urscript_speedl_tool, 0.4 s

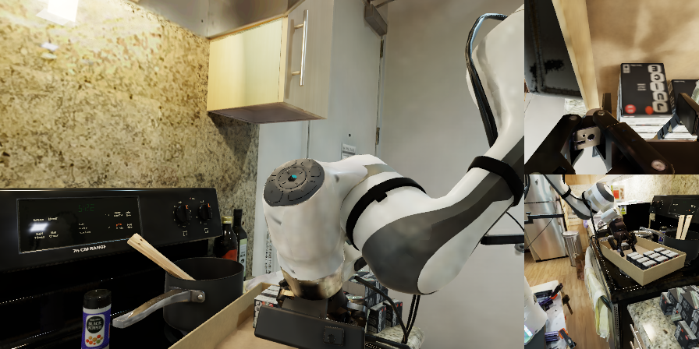R 126 262 552, 27 75 60, -92 1 40, 64. Camera 325, 0 0 100, 100 -5 0

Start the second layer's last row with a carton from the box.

speedl(in_tool([0.002, 0.009, 0.010, 0.01, -0.02, 0.00]), a=5)
rq_move(71)
